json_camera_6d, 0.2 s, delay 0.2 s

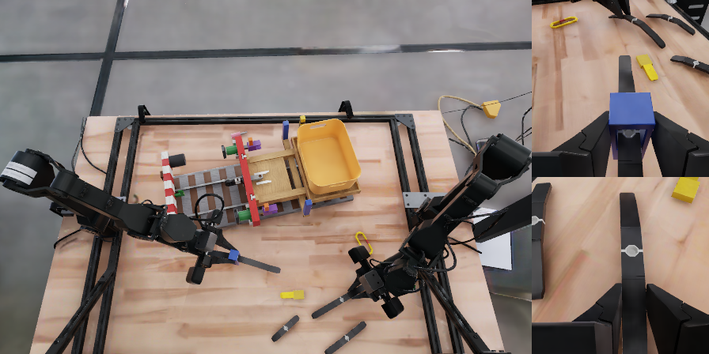R 233 306 941, -61 60 51, -46 -80 39, 15. L -88 201 910, 85 40 35, -24 88 -40, 25. Camera 1017, -1 -43 -90
{"right": {"position": [0.233, 0.306, 0.941], "rotation": [-0.641, -0.004, -0.767, -0.461, -0.798, 0.389], "gripper": 0.015}, "left": {"position": [-0.088, 0.201, 0.910], "rotation": [0.471, -0.256, -0.844, -0.244, 0.882, -0.404], "gripper": 0.025}}

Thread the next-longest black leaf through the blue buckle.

{"right": {"position": [0.232, 0.292, 0.909], "rotation": [-0.639, -0.008, -0.769, -0.461, -0.797, 0.391], "gripper": 0.000}, "left": {"position": [-0.087, 0.201, 0.910], "rotation": [0.471, -0.256, -0.844, -0.244, 0.882, -0.403], "gripper": 0.000}}
